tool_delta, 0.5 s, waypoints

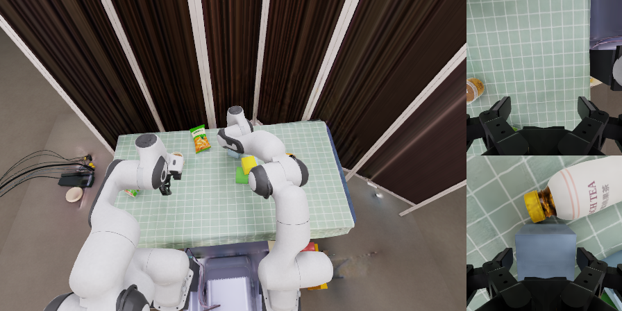R 1 1184 784, 0 100 1, 90 0 -44, 80. L -284 937 428, 1 100 -1, -3 -1 -100, 85. Camera 1246, -1 85 52, 100 1 0

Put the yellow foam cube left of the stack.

R465545383499499537505
